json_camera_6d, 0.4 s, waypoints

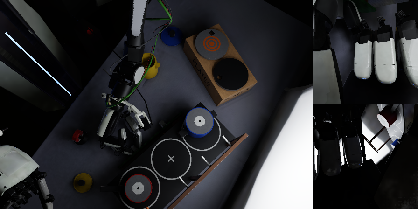R -299 214 597, 31 40 86, -84 -31 44, 95, tips 39 131 71, 42 6 78, 22 74 7, 36 73 -8, 46 74 -26. L -70 138 804, 36 62 70, -75 64 -18, 13, tips 47 -88 63, 46 -48 67, 24 -71 8, 36 -69 -6, 50 -67 -21. Camera 833, 0 -28 -96
{"right": {"position": [-0.299, 0.214, 0.597], "rotation": [-0.442, 0.864, -0.242, -0.843, -0.307, 0.443], "gripper": 0.095, "thumb": [0.039, 0.131, 0.071], "index": [0.042, 0.006, 0.078], "middle": [0.022, 0.074, 0.007], "ring": [0.036, 0.073, -0.008], "little": [0.046, 0.074, -0.026]}, "left": {"position": [-0.070, 0.138, 0.804], "rotation": [0.558, 0.456, -0.693, -0.747, 0.639, -0.181], "gripper": 0.013, "thumb": [0.047, -0.088, 0.063], "index": [0.046, -0.048, 0.067], "middle": [0.024, -0.071, 0.008], "ring": [0.036, -0.069, -0.006], "little": [0.050, -0.067, -0.021]}}

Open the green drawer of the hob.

{"right": {"position": [-0.298, 0.214, 0.596], "rotation": [-0.442, 0.862, -0.249, -0.843, -0.305, 0.442], "gripper": 0.095, "thumb": [0.039, 0.131, 0.071], "index": [0.042, 0.006, 0.078], "middle": [0.022, 0.074, 0.007], "ring": [0.036, 0.073, -0.008], "little": [0.046, 0.074, -0.026]}, "left": {"position": [-0.110, 0.100, 0.815], "rotation": [0.602, 0.538, -0.590, -0.749, 0.636, -0.185], "gripper": 0.000, "thumb": [0.047, -0.087, 0.063], "index": [0.046, -0.048, 0.067], "middle": [0.024, -0.071, 0.008], "ring": [0.036, -0.069, -0.006], "little": [0.050, -0.067, -0.021]}}
